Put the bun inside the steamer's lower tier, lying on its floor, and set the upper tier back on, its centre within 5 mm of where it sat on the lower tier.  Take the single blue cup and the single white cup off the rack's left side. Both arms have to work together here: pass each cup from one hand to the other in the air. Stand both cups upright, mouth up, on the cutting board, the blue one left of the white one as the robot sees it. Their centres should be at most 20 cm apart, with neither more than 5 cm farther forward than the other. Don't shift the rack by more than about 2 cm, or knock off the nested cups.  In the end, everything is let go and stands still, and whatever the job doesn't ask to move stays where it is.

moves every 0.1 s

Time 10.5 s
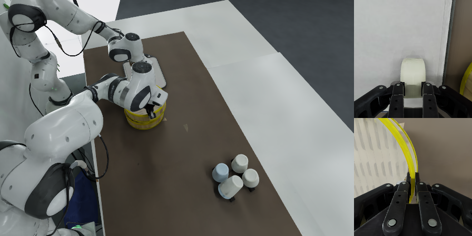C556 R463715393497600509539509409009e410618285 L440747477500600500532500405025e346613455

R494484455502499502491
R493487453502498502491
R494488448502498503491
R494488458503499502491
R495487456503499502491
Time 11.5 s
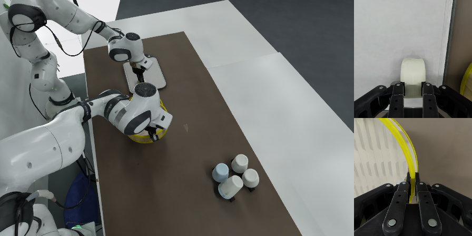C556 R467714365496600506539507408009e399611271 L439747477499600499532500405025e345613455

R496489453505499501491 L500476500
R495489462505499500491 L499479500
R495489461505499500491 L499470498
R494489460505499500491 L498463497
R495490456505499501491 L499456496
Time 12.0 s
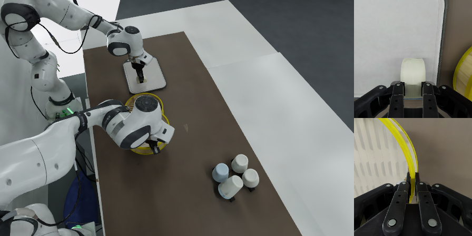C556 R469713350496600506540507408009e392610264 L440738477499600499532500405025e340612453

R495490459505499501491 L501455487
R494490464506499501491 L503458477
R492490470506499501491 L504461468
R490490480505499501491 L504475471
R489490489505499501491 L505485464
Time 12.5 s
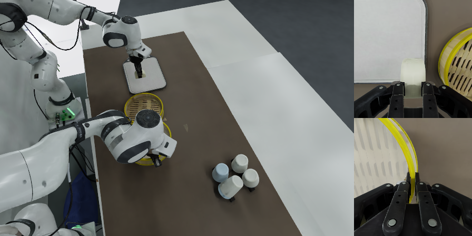C556 R472713337496600506539507408009e387610259 L440721471499600500530500404025e332610450

R489490496505499501491 L507494459500497499490
R489490498505498501491 L508497451500496500490
R490490499505498501491 L507498458500496500490
R490490499505499501491 L507499456499496500490
R490490499505499501491 L508500455499497500490
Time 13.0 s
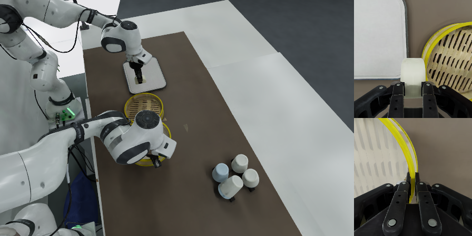C556 R471713336496600506540507408009e387610259 L442720458500600501530501405025e331610449

R490490499505499501491 L509501450499497500490
R490490499505499501491 L508502457499496500490
R490490499505499501491 L510503455498496500490
R490490499505499501491 L511505454498496500490
R491491498504499500491 L512506449498496501490
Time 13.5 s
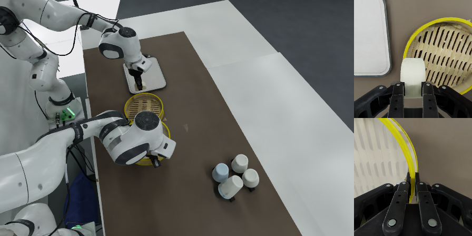C556 R470713337495600508540509409009e386610258 L444718445501600502530501405025e331610447

R493493497 L512507455498496501490
R495496498 L512516458498497501490
R497499500 L511522462498497501490
L511526465498496501490
L512526468498496500490
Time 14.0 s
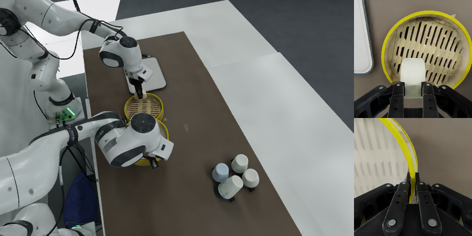C556 R469711336496599510541511409009e382610256 L445722431499600501530501405025e335611446

L512521474498496499490
L511520480498497499490
L510519485499497499490
L509519488499497499490
L509519489499497499490
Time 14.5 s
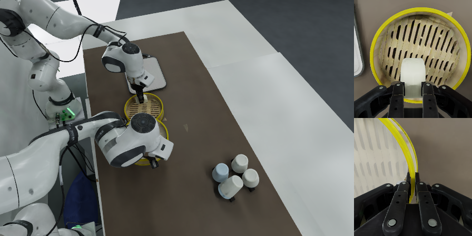C556 R469711336496599510541511409009e382610256 L446726428498600500530501405025e339611446

L508519489499497498490
L508519489499497498490
L507519489499497498490
L505517490500497499490
L504514490500497499490
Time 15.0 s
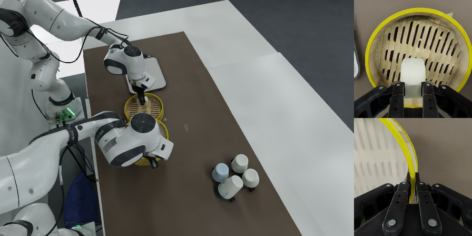C556 R469711336496599510541511409009e382610256 L447730428498600500530500405025e342612446

L504512490500497498490
L505510490500497498490
L505509491500497498490
L504510491500497498490
L504510491500497498490
L504510491500497498490
L504510491500497498490
L504510491500497498490
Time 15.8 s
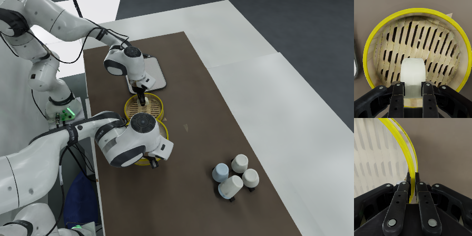C556 R469711336496599510541511409009e382610256 L448730427499600499531500405025e342612446

L503509493
L502506496
L502503499
L502500501
L501499502
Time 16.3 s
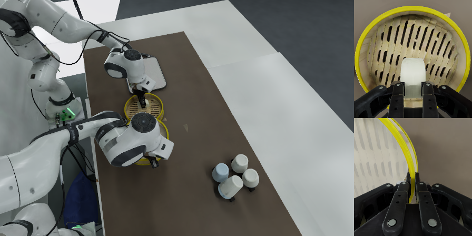C556 R469711336496599510541511409009e383610256 L448733425500600499532499405025e344612446

L501499502
L501499502
L501499502
L501499502
L501499502
L501499501
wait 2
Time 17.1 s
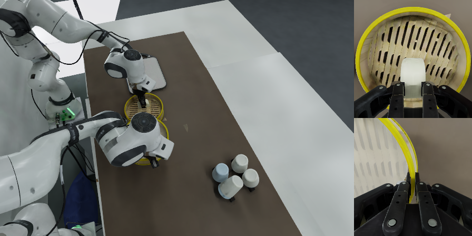C556 R469711336496599510541511409009e383610257 L448733425500600499533500405025e344612446

hold
L501508500
L501518500
L501527500
L500533499
L500531499
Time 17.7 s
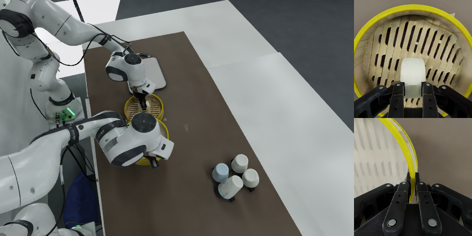C556 R469711336496599510541511409009e383610257 L449738425501600500532500405025e347613446

L501527499
L501517499500500501537
L501509500500500500537
L500503500500500500537
L500500500500500500526
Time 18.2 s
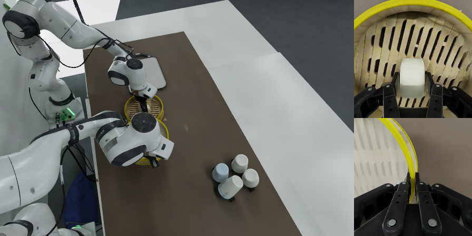C556 R469711336496599510541511409009e383610257 L449745425500600500532500405055e351615446

L500500500500500500513
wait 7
L500486501
L500472501
L499458501
L496447501
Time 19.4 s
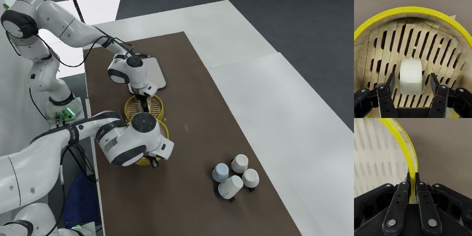C556 R469711336496599510541511409009e383610257 L450741425501600500532499405062e350614446

L494442501
L493441500499500502526
L492442500498500502526
L492444499498500502525
L492459498497500502510
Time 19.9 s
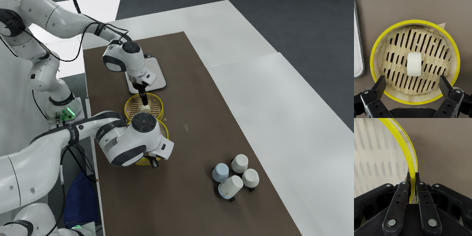C556 R469711336495599510541511409009e383610257 L451720426502600503533502406088e340611445

R498499509 L493461503496500502500
R497499518 L493461509496500503500
R496500527 L494456514495501503500
R496501525 L494464510495502503500
R496503533 L495466516495502502500
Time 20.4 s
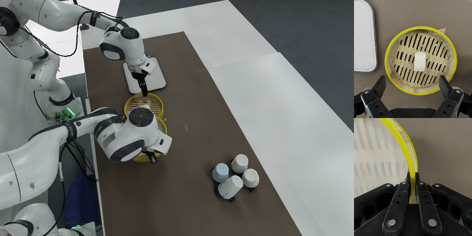C556 R468710340496599510542511410009e383610257 L452708431502600504535503406088e335611446

R497504540 L496469522495502503500
R497505548 L497467529495503503500
R498505540 L496474522495503503500
R499506542 L496474524495503502500
R500506543 L496475526495503502500
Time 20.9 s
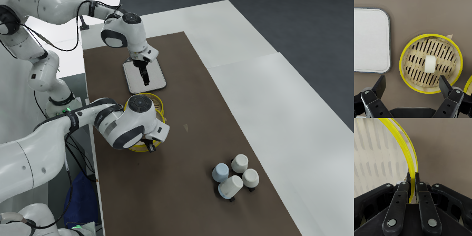C556 R465710353495599510542511410009e388610262 L453699443502600504535503406088e334610447

R499505549 L497473531495503502500
R500505540 L496477524495503502500
R501506542 L496476525495503502500
R502506543 L497475526495504502500
R501506547499502498491 L498473531495504502500
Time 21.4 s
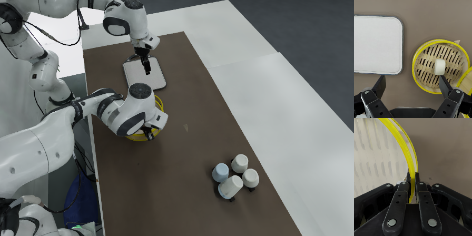C556 R462709365494599512542513410009e394610268 L455693454501600504536503407088e334610449

R503506538498502498491 L498478523495504502500
R503507541498502497491 L499478525495503502500
R504507543497501497491 L500478526495504502500
R503506547497501497491 L502477529495504502500
R501509552498501497491 L503479528495504502500
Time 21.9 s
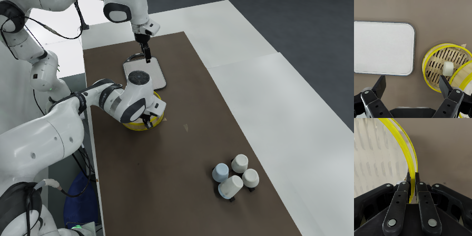C556 R459709381494599512541513410009e401613275 L455684468502600504536503407088e334610450

R501512554498502498491 L504482524496504502500
R501514552497502498491 L505485519496504502500
R503522542497501498491 L503490510496504503500
R504527532497501498491 L502494503496504503500
R506529524498501498491 L501497499496504503500
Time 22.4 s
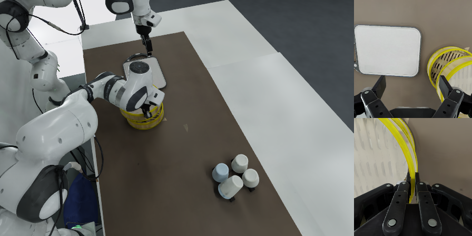C556 R457714395493599511542513410009e409617284 L456680475502600503536502407088e336611452

R506527519498502497491 L500498497496504502500
R507522517499502496491 L499498497496504502500
R506518514500502496491 L498497497496504502500
R505516512500501496491 L498497497496504502500
R506516510500501496491 L498497497496504502500
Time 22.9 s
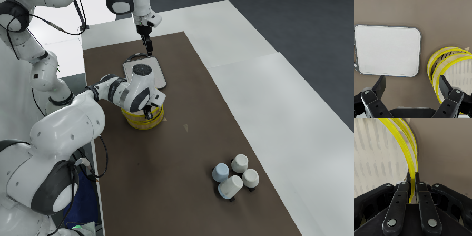C556 R457719397492599510541512410009e412619288 L457680475501600503536503407088e337611452

R506516509500501495491 L498497497496504502500
R505517509500501495491 L498497497496504502500
R505517508500501495491 L499497497496504501500
R504515507500502496491 L501498496496502501500
R504513506500502496491 L501499496497501500500
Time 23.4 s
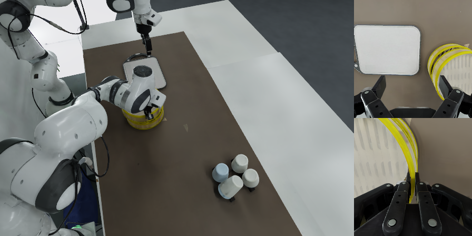C556 R458722398492599510541512410009e413620289 L456679475500600502533502406088e338611452

R504511505500502496491 L501500496
R504510505500501496491 L501500496
R504509505500501496491 L500500496
R504509505500501496491 L500500496
R504509505500501496491 L500500496
R504509505500501496491 L500500496
R504509505500501496491 L500500496
R503509504500501496491 L500500497
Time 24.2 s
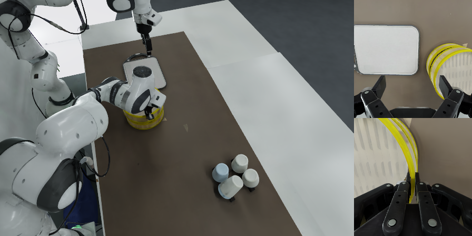C556 R459723399494599510541511409009e414620289 L456679475500600500533500406088e338611452

R501507503 L500500498
R500503501
hold
hold
hold
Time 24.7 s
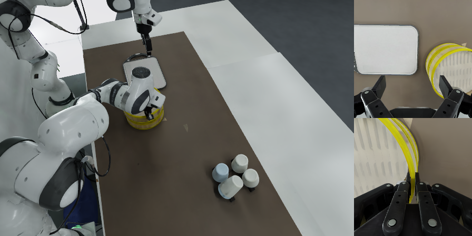C556 R458725400495599510541511409009e414621290 L456679474500600499533499406088e338611452

hold
hold
hold
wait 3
R498502500
R497504501
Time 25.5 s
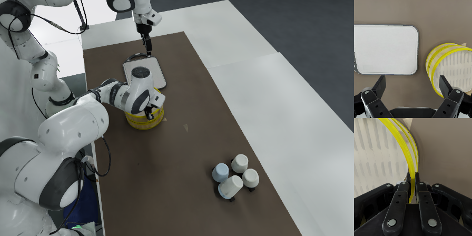C556 R459725400496599510541511409009e414621290 L456679474500600499533499406088e338611452

R497507501
R498509500
R500507500500500500539
R501505500500500501539
R501504501500500501539
